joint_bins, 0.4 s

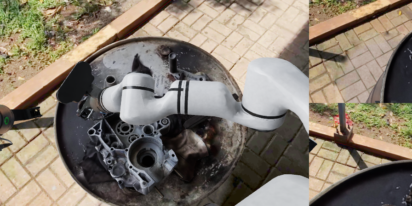R joints 83 121 -121 -39 -141 -46 205, 507 140 46, 52 36 -77, 64 -76 8, 37. L joints -46 -71 107 87 117 80 -209, 483 261 134, 45 -7 -89, -14 -99 1, 19. Camera 142 83 644, 42 -20 -89, -43 -90 0

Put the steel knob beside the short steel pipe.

132 129 110 140 141 141 133 110 128 128 128 128 128 128 128 82
